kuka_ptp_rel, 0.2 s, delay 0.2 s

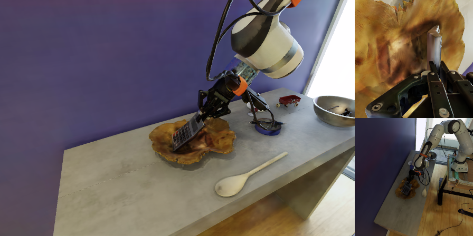R joints 5 40 36 -114 53 178 2, 542 440 114, 19 58 -79, 36 71 61, 10. Camera 146 739 442, 74 -39 -54, -49 -87 -4

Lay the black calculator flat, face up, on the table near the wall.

PTP_REL {A1 0.19, A2 0.14, A3 -0.20, A4 0.11, A5 -0.10, A6 0.10, A7 0.09}
GRIP(0.4)
